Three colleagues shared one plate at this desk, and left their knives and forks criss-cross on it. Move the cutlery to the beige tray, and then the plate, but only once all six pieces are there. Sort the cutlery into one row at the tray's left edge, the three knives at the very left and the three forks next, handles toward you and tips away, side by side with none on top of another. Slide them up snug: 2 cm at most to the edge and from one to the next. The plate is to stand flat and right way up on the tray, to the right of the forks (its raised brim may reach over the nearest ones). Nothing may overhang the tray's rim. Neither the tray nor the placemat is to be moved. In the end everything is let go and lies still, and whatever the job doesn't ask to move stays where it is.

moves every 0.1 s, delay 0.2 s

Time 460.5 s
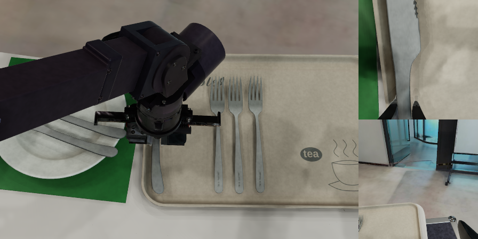C564 R576614295509508599599505491088 L492667322494599509600506501013

L500505499
L500504499500501500514
L500504499500501500506
L500503499
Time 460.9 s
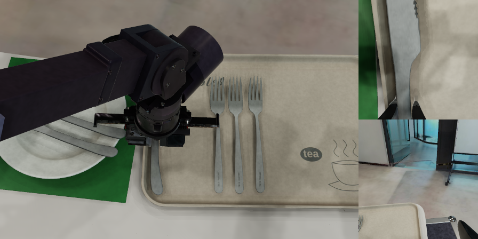C564 R576614295509508599599505491088 L492668322494599509600506501015

L498503498
L498503498
L499503498
L499502498
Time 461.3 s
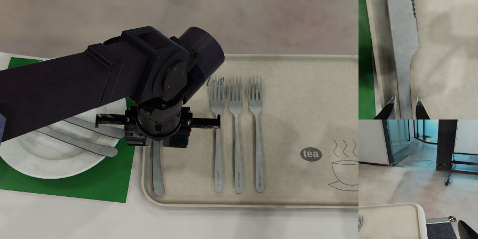C564 R576614295509508599599505491088 L493668322495599510600505500019

L499502499
L499502499
L499502499
L499502499
L499501499
L499501499
L500501499
L500501498
L500501498
hold
L500492499
L499483499
L495468500499496500500
L493455503500491499500
L484457509503475496500
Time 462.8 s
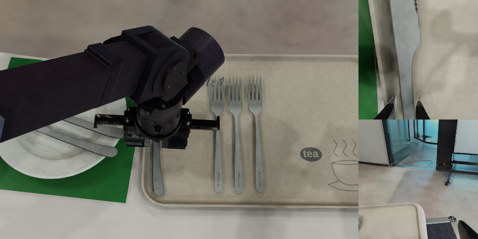C564 R576614295509508599599505491088 L491666320492599506600508499019

L472467512503462496500
L461479513502450495505
L458485513503444495505
L461486513504444495500
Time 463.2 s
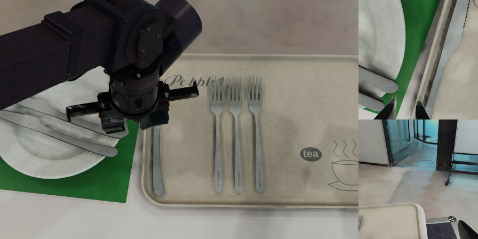C564 R576614295509508599599505491088 L480655323491599504591507540020

L464486514505446495500
L474488512505459496500
L483489510505470497500
L496491507504484497500
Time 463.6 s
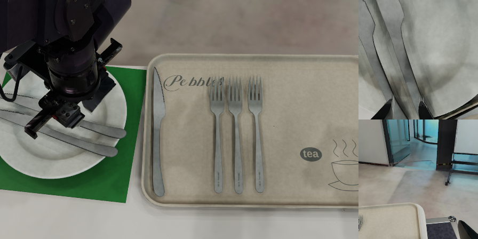C564 R576614295509508599599505491088 L463653327490600501548504588023

L502491506504493497500
L504492506503498497500
L504491506503499498500
L504491505503499498500
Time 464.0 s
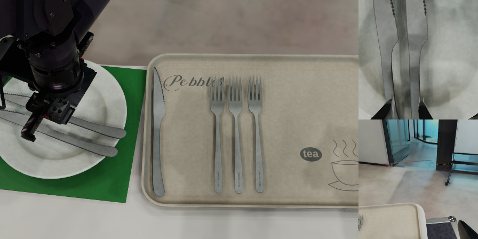C564 R576614295509508599599505491088 L461653327491600500536503593023

L504492505503499498500
L503494504503500498500
L502496503
L501498502
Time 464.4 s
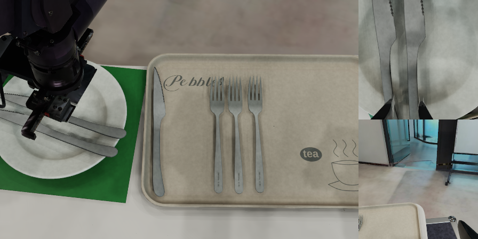C564 R576614295509508599599505491088 L462651328492600502535501594023

hold
hold
L500504500
L499508501
L498520501
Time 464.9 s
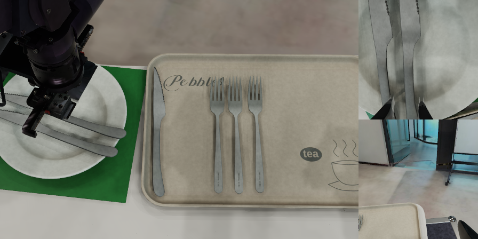C564 R576614295509508599599505491088 L462651329493600504535499594023

L498531501
L499529501
L499520502
L499511502
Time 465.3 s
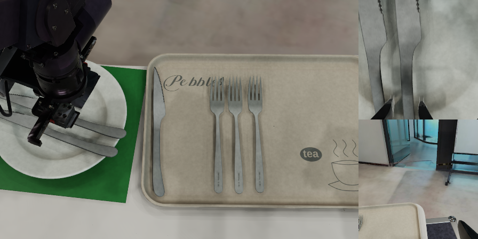C564 R576614295509508599599505491088 L462659328493600503535499594023

L499509500
L499506499
L499504499
L499504499499500501476
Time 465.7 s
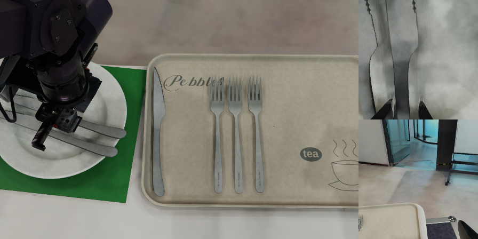C564 R576614295509508599599505491088 L462662329493600504535498594023

L499504499499500501476
L500502499500500501487
L500502500500500501487
L499502500500500501487
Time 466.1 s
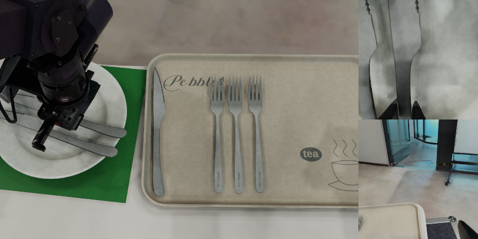C564 R576614295509508599599505491088 L462662329493600504535499594013

L499502500
L499502500
L499502500
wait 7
L500498500
L500496500
L500490499
L500484499
L500479500
L501476501
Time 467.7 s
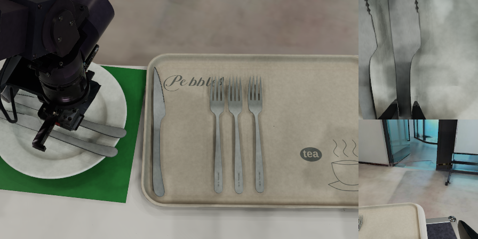C564 R576614295509508599599505491088 L462662329492600504536499593013

L507476500501505498490
L513479498501510498490
L528484494501524499490
L543487491501537499490
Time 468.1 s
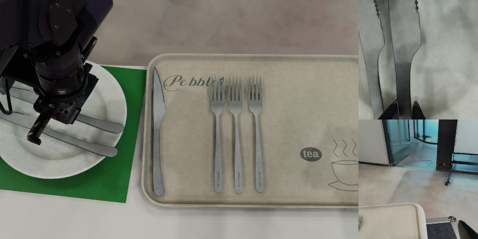C564 R576614295509508599599505491088 L462657329491600504539500592013

L556490489500548499490
L559493488500553499490
L557495487500553499490
L555496487500551499490
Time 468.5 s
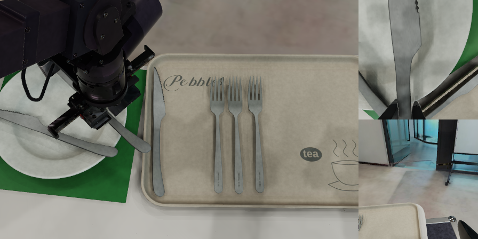C564 R576614295509508599599505491088 L481655325494600508582500557013

L544502490499541499490
L534508491499532499490
L519512495499518499490
L510513499500508498490
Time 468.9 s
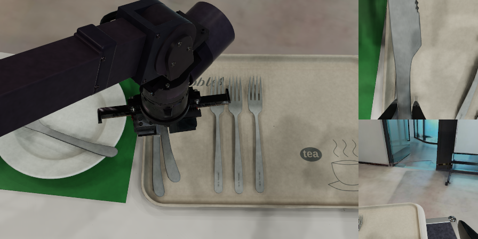C564 R576614295509508599599505491088 L498659321498600509600501506013

L505508502500502497490
L504504501500501497490
L504498501500501497490
L504495501500500497490
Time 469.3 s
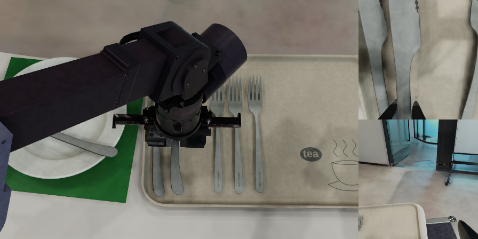C564 R576614295509508599599505491088 L500665320498600509600502500013

L504493500
L504493499
L504493499
L504493499
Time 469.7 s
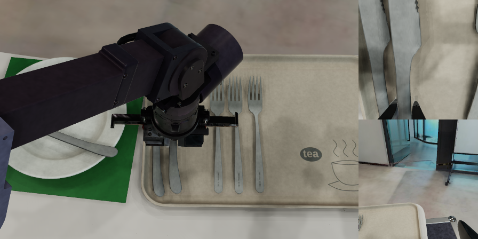C564 R576614295509508599599505491088 L499666321498600509600502500013

L504493500
L503494500
L502495501
L501497501
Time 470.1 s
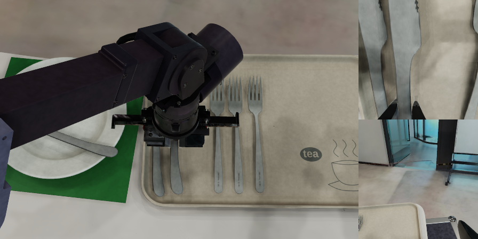C564 R576614295509508599599505491088 L500665321500600508600500500013

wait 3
L500501500
L500503500
L501508499
L501511499
L500513499
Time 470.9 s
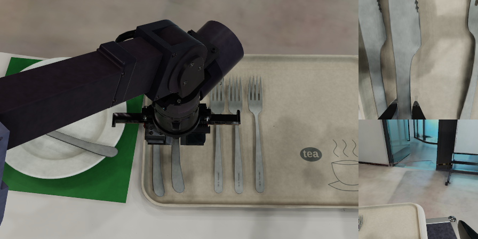C564 R576614295509508599599505491088 L500665321501600509600499500013

L500514499
L499514498
L499512498
L499509498
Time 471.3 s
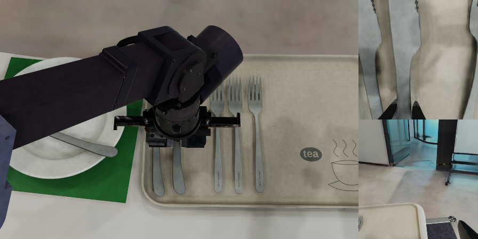C564 R576614295509508599599505491088 L501667321501600509600499500013

L499507499
L499506499500500501514
L499506498500500501508
L499506498500500501505
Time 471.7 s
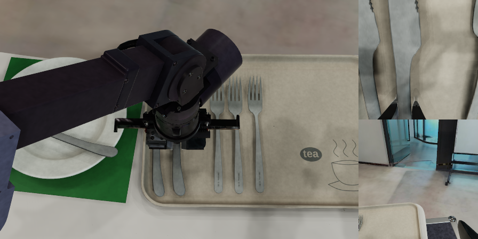C564 R576614295509508599599505491088 L501668321501600509600499500015

L498505499
L499504500
L498504500
L499502500
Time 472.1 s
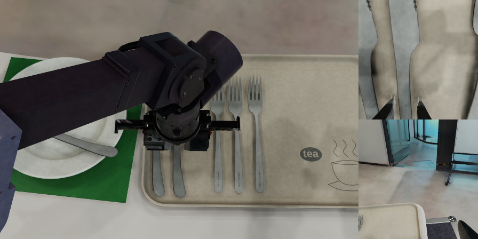C564 R576614295509508599599505491088 L501669321501600509600499500021

hold
hold
hold
L500491500
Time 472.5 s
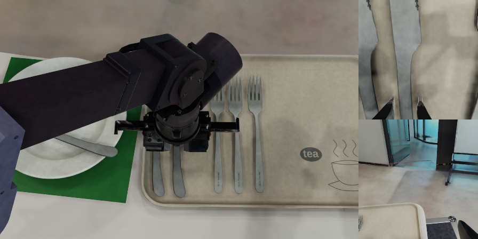C564 R576614295509508599599505491088 L500669321501600509600499500021

L500482499
L494468500500496500500
L489456500500491499500
L471461502500476499500
L456472501499463499500
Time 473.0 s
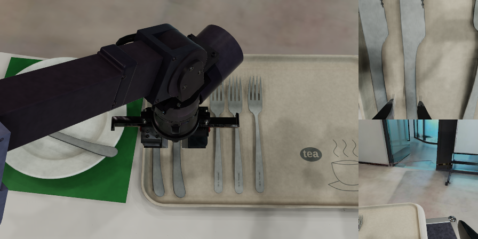C564 R576614295509508599599505491088 L499660320500600509600500504021

L440485502499451500500
L435490502499445499500
L439492503500445499500
L443492504501447499500
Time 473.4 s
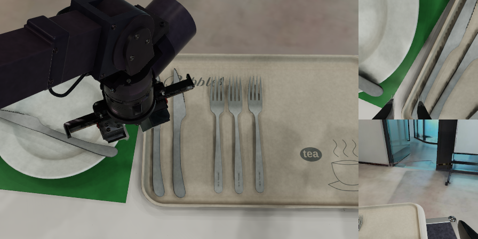C564 R576614295509508599599505491088 L479653320495600506583501556021

L457494502501460499500
L470495501501471499500
L487497500501485499500
L496497500500494499500
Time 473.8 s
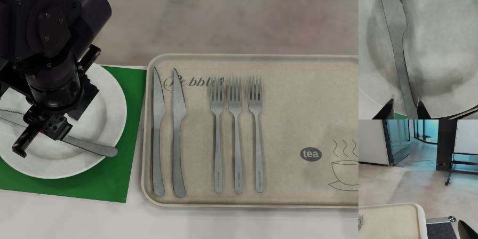C564 R576614295509508599599505491088 L460651321492600504541500591021

L500498500
L501498499
L501497499
L500498499
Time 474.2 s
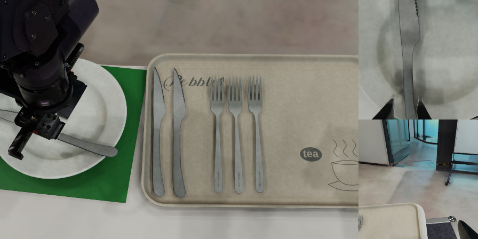C564 R576614295509508599599505491088 L459651321492600504536500593021

L500498500
L501498500
hold
hold
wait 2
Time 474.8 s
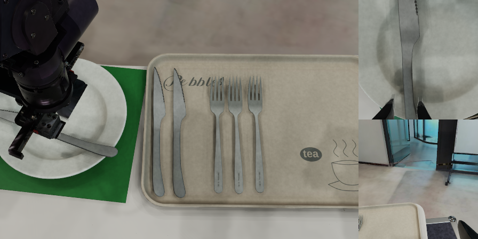C564 R576614295509508599599505491088 L459651321493600503536499593021

L499504500
L499509500
L498521500
L498530500
L499529500
L499521501
L500513501
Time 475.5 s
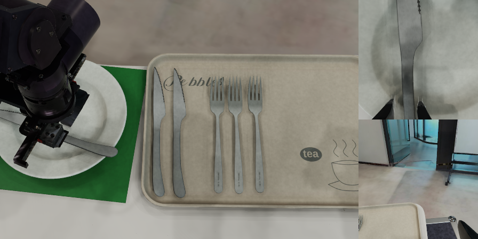C564 R576614295509508599599505491088 L459658321493600503536500593021

L499509500
L499506499
L499505499
L499505499499500501478
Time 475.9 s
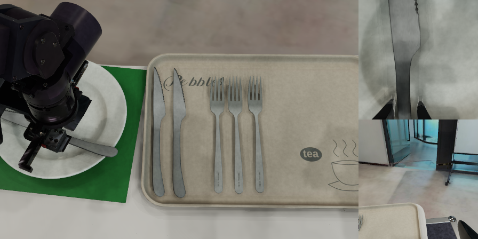C564 R576614295509508599599505491088 L459661321493600504536498593021

L499505499499500501478
L499503499500500500487
L499503499500500500487
L499503500500500500487
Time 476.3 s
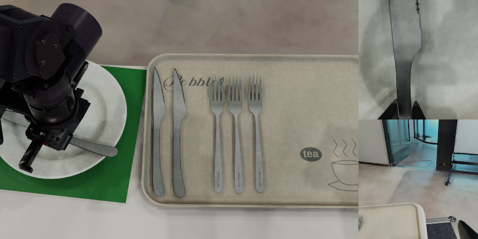C564 R576614295509508599599505491088 L459662321493600504536499593013

L499502500
L499502500
L499502500
L499502500
L499502500
L500502500
L499502500
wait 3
L499502500
hold
L499502500
L499499500
L499496500
L499491499
L499485499
L499480500
L501476501
L511479501501507500490
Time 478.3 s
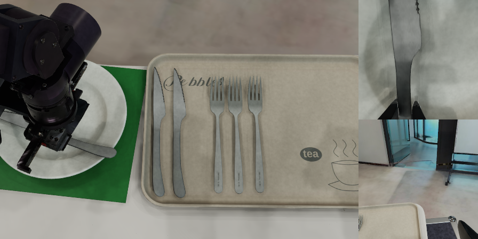C564 R576614295509508599599505491088 L459660321492600502536501593013

L520483501501514500490
L538488500501527500490
L552493498501536501490
L563494497501545501490
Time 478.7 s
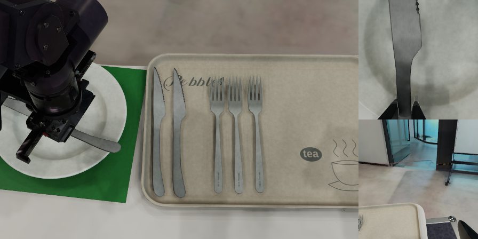C564 R576614295509508599599505491088 L465655322494600505550499586013

L568493498501550501490
L566494499502550501490
L562495498502548501490
L549502498501539501490
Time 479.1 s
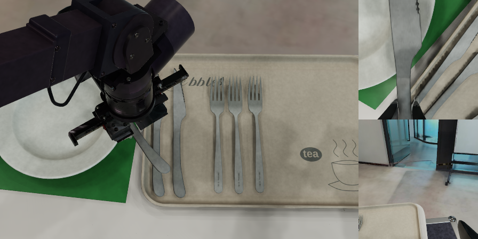C564 R576614295509508599599505491088 L492655321498600508591499542013

L539508498501531501490
L521512498500518501490
L508513500500508500490
L504508502
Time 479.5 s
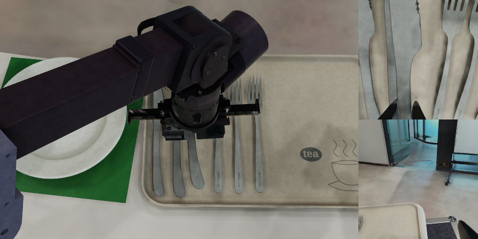C564 R576614295509508599599505491088 L507661320500600508600500502013

L504506503
L503500502
L503496501
L502493501
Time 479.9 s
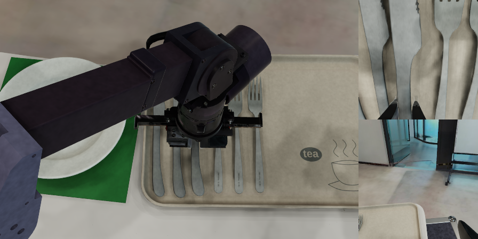C564 R576614295509508599599505491088 L507666321500600508600500500013

L502493501
L503493501
L502493501
L502494501
L502495500
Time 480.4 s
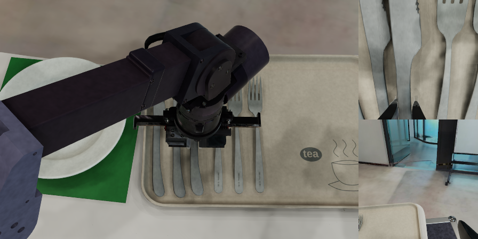C564 R576614295509508599599505491088 L507666321500600508600500500013

L501497500
hold
hold
hold
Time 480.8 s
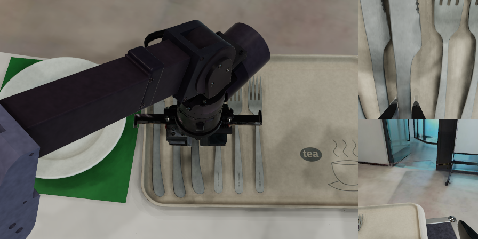C564 R576614295509508599599505491088 L508664321501600509600499500013

hold
L500501500
L501503500
L501508500
L501512499
L501514499
L500515499
L499513499
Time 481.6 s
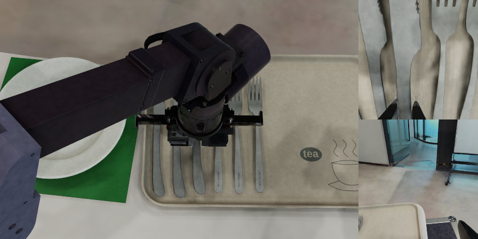C564 R576614295509508599599505491088 L508666321501600509600498500013

L499512499
L499509499
L498508499
L498507499499500501514
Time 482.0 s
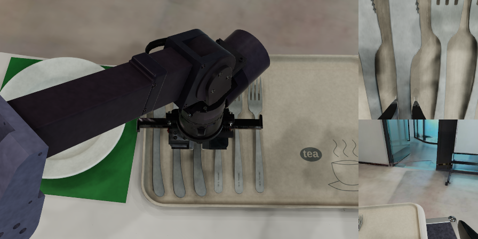C564 R576614295509508599599505491088 L508668321502600510600498500013

L499506499499500501508
L499506499499500501505
L498507498
L498505498
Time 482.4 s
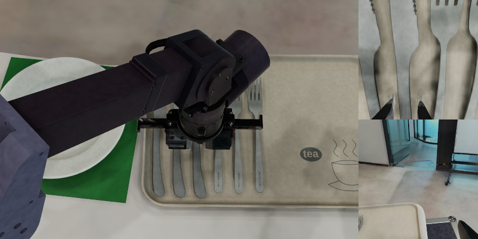C564 R576614295509508599599505491088 L509668321502600509600498500021

L499503499
L499502500
hold
hold
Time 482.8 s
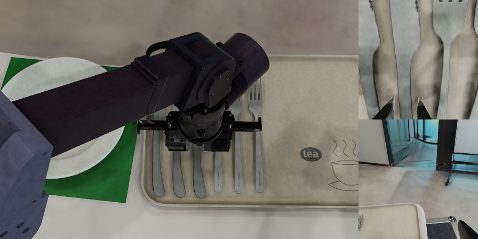C564 R576614295509508599599505491088 L508669321501600509600499500021

hold
L500492500
L500484500
L496471500502498499508
L493461499504497499508
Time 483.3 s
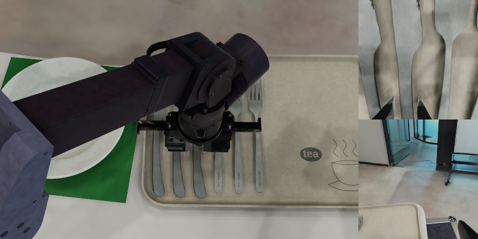C564 R576614295509508599599505491088 L508668321500600508600500500021

L479463499510491497517
L464473497515485496513
L452477499521480490519
L447476502525476484514
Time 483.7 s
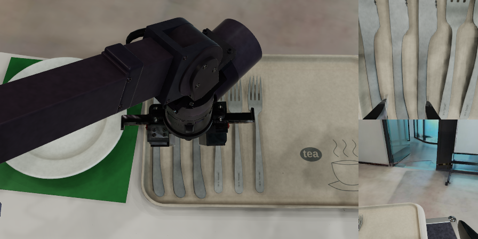C564 R576614295509508599599505491088 L500657317501599516600498508040

L440473504527474476520
L437472503528474470514
L436472502524476464519
L438472501521479459513
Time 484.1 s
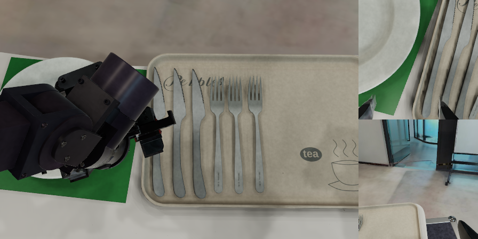C564 R576614295509508599599505491088 L474649313514588546589469533065

L444480500516485458508
L449487498513490459500
L461495498509495465500
L471497498507498470500
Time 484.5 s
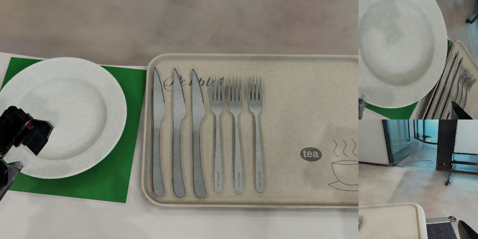C564 R576614295509508599599505491088 L448645310537564568550425543079

L485499500506501481500
L495500502505502490500
L501497503504502496500
L501496502503501499500
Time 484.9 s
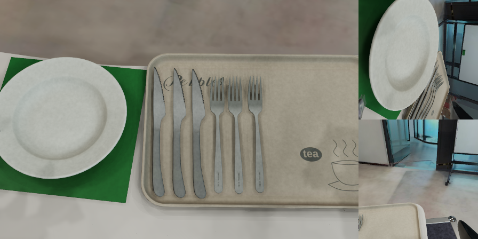C564 R576614295509508599599505491088 L440647309550549571527413541079

L501496501
L501497501
L501497501
L501497501
L501498501
